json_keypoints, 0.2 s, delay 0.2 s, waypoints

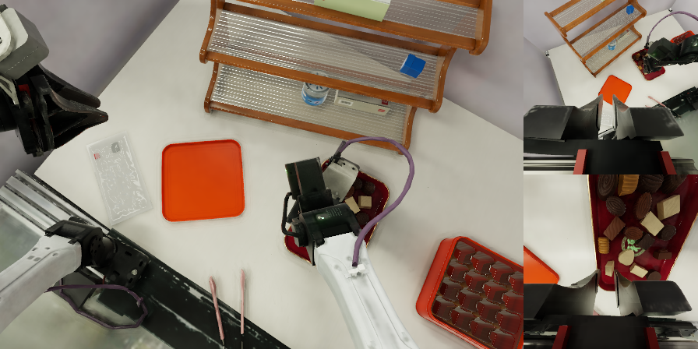R 297 -33 49, 38 3 -92, 7 -100 0, 27. L 207 283 372, 80 -36 -48, -40 -92 1, 20. Camera 150 -1 762, 24 14 -96, 53 -85 1
{"right": {"points": [250.9, -36.8, 160.3, 295.0, -9.6, 49.4, 298.4, -57.0, 49.3]}, "left": {"points": [110.8, 325.6, 429.5, 198.9, 264.1, 372.5, 215.2, 301.1, 372.0]}}

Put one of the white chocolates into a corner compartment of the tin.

{"right": {"points": [248.6, -41.0, 142.0, 289.9, -14.7, 29.9, 293.6, -62.3, 30.3]}, "left": {"points": [110.2, 324.0, 430.6, 199.1, 263.9, 373.2, 214.8, 300.4, 373.1]}}
